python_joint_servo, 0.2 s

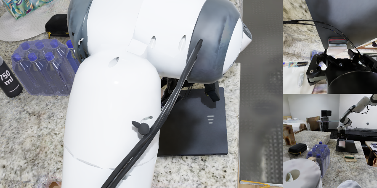R joints -39 30 21 -117 44 120 -136, 546 -15 73, 4 76 -64, -100 6 1, 88. Camera -144 -184 789, 69 21 -69, 6 -97 -24
arm.servo_j([-0.689, 0.519, 0.373, -2.038, 0.764, 2.091, -2.381])
arm.gripper.move(0.088)

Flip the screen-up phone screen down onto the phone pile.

arm.servo_j([-0.691, 0.518, 0.373, -2.040, 0.767, 2.086, -2.381])
